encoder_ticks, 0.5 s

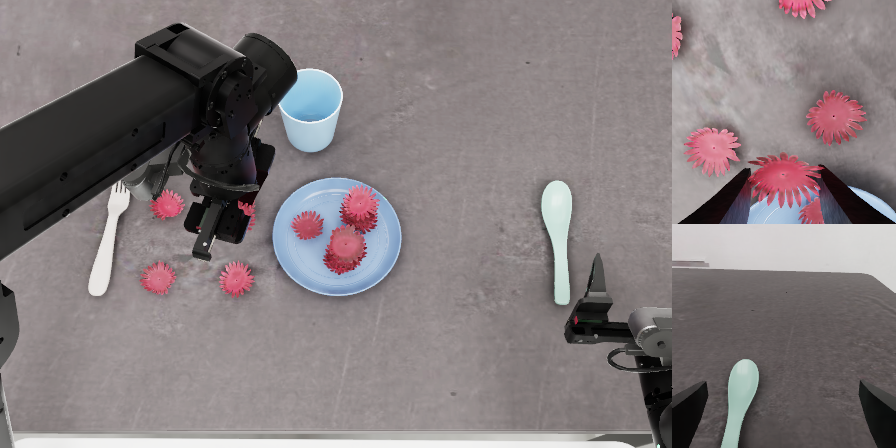R joints -2 1 1 -12 1 -2, 236 -314 113, 97 -6 -22, -5 -100 5, 88. L joints -34 114 90 -67 2 -107, 311 96 60, -2 -3 -100, 96 -27 -2, 38. Camera -5 6 730, 42 -2 -91, 0 -100 2
2024,2058,2055,1916,2063,2025,88,1666,3344,3072,1290,2067,834,38

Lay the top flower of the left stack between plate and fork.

2024,2058,2055,1916,2063,2025,88,1722,3282,2944,1361,2067,879,31
